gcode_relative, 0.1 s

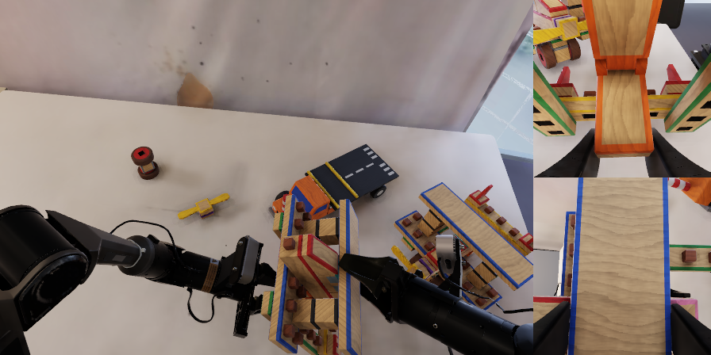R 222 -138 238, 49 79 -37, -1 -42 -91, 63. L 221 -42 104, -2 -94 -33, -100 2 0, 31. Camera 2 -36 733, 60 8 -79, 13 -99 0

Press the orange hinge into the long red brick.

T1 G91 G1 X-1.1 Y2.1 Z4.7 A1.4 B0.3 C0.4 S22.5
T2 G91 G1 X-0.9 Y1.2 Z0.2 A-0.2 B0.2 C0.3 S28.9
